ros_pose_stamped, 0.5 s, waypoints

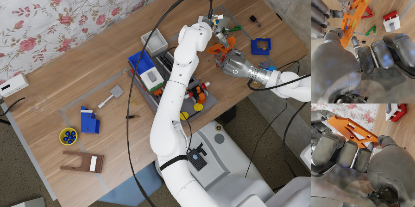R 488 -246 199, 81 -43 -40, -58 -73 -37, 13, tips -57 -150 233, -55 -171 234, -29 -143 139, -8 -143 134, 11 -149 126. L 512 -249 273, -35 -11 -93, 74 -64 -20, 24, tips -63 150 220, -62 183 221, -33 153 124, -12 156 120, 8 161 112. Camera 275 271 1205, 20 -14 -97, -58 -81 0
right_pose: {position: {x: 0.4881, y: -0.2459, z: 0.1993}, orientation: {x: 0.753, y: -0.367, z: 0.545, w: 0.021}}
right_gripper: {position: 0.0128}
right_thumb: {thumb_x: -0.0568, thumb_y: -0.1501, thumb_z: 0.2333}
right_index: {index_x: -0.0551, index_y: -0.1709, index_z: 0.2340}
right_middle: {middle_x: -0.0291, middle_y: -0.1428, middle_z: 0.1389}
right_ring: {ring_x: -0.0083, ring_y: -0.1434, ring_z: 0.1342}
right_little: {little_x: 0.0114, little_y: -0.1489, little_z: 0.1260}
left_pose: {position: {x: 0.5116, y: -0.2492, z: 0.2734}, orientation: {x: -0.887, y: -0.424, z: 0.182, w: 0.027}}
left_gripper: {position: 0.0238}
left_thumb: {thumb_x: -0.0630, thumb_y: 0.1500, thumb_z: 0.2195}
left_index: {index_x: -0.0622, index_y: 0.1832, index_z: 0.2210}
left_middle: {middle_x: -0.0330, middle_y: 0.1534, middle_z: 0.1237}
left_ring: {ring_x: -0.0115, ring_y: 0.1557, ring_z: 0.1196}
left_little: {little_x: 0.0081, little_y: 0.1614, little_z: 0.1124}

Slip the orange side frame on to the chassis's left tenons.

right_pose: {position: {x: 0.4884, y: -0.2460, z: 0.1999}, orientation: {x: 0.754, y: -0.372, z: 0.540, w: 0.017}}
right_gripper: {position: 0.0000}
right_thumb: {thumb_x: -0.0570, thumb_y: -0.1499, thumb_z: 0.2334}
left_pose: {position: {x: 0.5079, y: -0.2520, z: 0.2651}, orientation: {x: -0.884, y: -0.429, z: 0.181, w: 0.032}}
left_gripper: {position: 0.0120}
left_thumb: {thumb_x: -0.0599, thumb_y: 0.1553, thumb_z: 0.2176}
left_index: {index_x: -0.0602, index_y: 0.1781, index_z: 0.2195}
left_middle: {middle_x: -0.0330, middle_y: 0.1535, middle_z: 0.1236}
